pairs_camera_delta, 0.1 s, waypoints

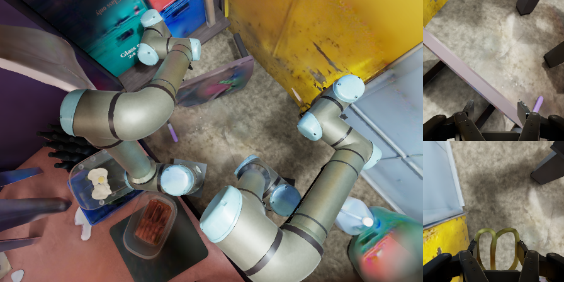R 399 -110 917, 9 11 99, -88 48 3, 60. L -123 -325 1093, 33 41 85, -53 83 -19, 68. Camera 1391, -9 -11 -99

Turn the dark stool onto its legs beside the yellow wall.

R: position x=+0 y=+0 z=+0 rotation rx=+0.0 ry=-0.1 rz=-0.4 grip=-10 | L: position x=+15 y=-4 z=-2 rotation rx=+0.3 ry=-2.3 rz=-4.5 grip=+5
